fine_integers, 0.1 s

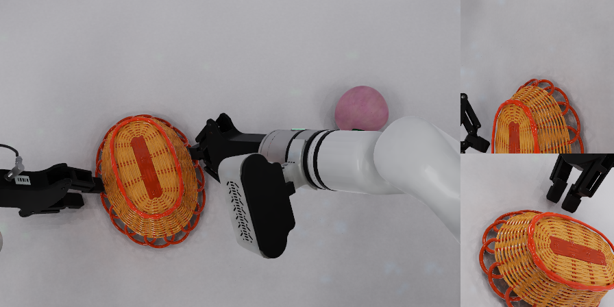R 403 87 42, 26 67 -70, 72 35 60, 0. L 338 216 31, 29 -59 -76, -34 68 -65, 34. Camera 105 10 781, 38 5 -93, 12 -99 0
40341,8674,4176,-12832,-25192,-11822,0,33754,21585,3074,-6401,27339,-10145,3431

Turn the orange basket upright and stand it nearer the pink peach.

39540,10063,4199,-12786,-25168,-11812,0,34526,19996,2981,-6476,27255,-10271,3374
